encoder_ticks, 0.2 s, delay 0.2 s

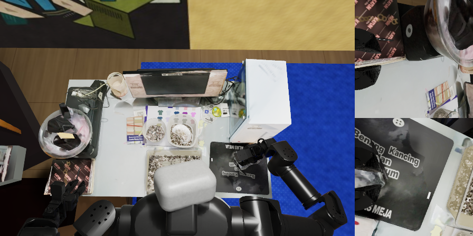R joints 10 -66 15 -115 15 4 71, 283 -306 53, -7 28 -96, 94 33 3, 23. L joints -75 144 -129 -130 54 2 -10, 150 478 137, 64 -8 -76, -13 -99 0, 22. Camera 56 12 1381, 32 0 -95, 1 -100 0
2165,1293,2213,743,2224,2096,2852,23,1190,3683,577,563,2666,2066,1937,22

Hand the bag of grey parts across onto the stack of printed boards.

2210,1242,2167,787,2227,2018,2849,24,1190,3683,577,563,2666,2066,1937,22
